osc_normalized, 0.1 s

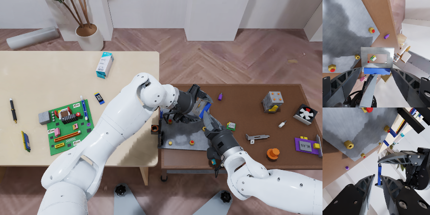R 468 -90 125, 91 36 -21, -15 76 64, 20. L 496 -69 127, 15 -76 -64, 61 -44 66, 75. Camera 85 64 814, 51 3 -86, 5 -100 0

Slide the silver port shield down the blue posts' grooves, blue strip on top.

[0.000, 0.000, 0.000, 0.000, 0.000, 0.000, 0.54, -0.001, -0.005, 0.003, 0.000, 0.000, 0.000, 0.18]
